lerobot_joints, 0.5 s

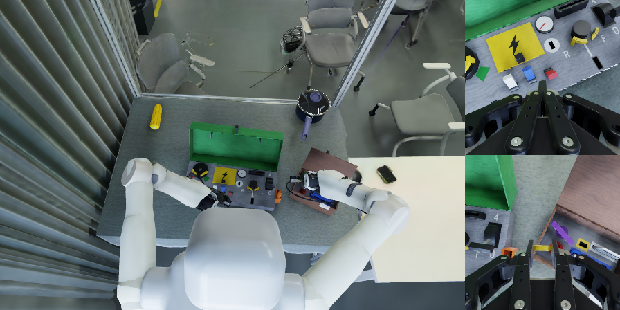R joints -96 -47 132 -96 -34 30 16, 461 -299 174, 44 2 -90, 5 -100 0, 28. L joints -90 11 -132 -105 51 41 15, 393 35 129, 47 -26 -84, -49 -87 0, 0. Camera -22 -19 1273, 47 2 -88, 5 -100 1
{"right_j1.pos": -95.9, "right_j2.pos": -47.1, "right_j3.pos": 132.3, "right_j4.pos": -96.0, "right_j5.pos": -33.9, "right_j6.pos": 30.1, "right_j7.pos": 16.1, "right_grip.pos": 31, "left_j1.pos": -89.8, "left_j2.pos": 11.0, "left_j3.pos": -131.9, "left_j4.pos": -105.4, "left_j5.pos": 51.0, "left_j6.pos": 40.7, "left_j7.pos": 14.5, "left_grip.pos": 0}

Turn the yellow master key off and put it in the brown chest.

{"right_j1.pos": -90.9, "right_j2.pos": -51.9, "right_j3.pos": 126.7, "right_j4.pos": -88.5, "right_j5.pos": -43.3, "right_j6.pos": 38.3, "right_j7.pos": 13.8, "right_grip.pos": 0, "left_j1.pos": -84.9, "left_j2.pos": 5.6, "left_j3.pos": -130.8, "left_j4.pos": -100.3, "left_j5.pos": 51.7, "left_j6.pos": 42.0, "left_j7.pos": 15.6, "left_grip.pos": 0}
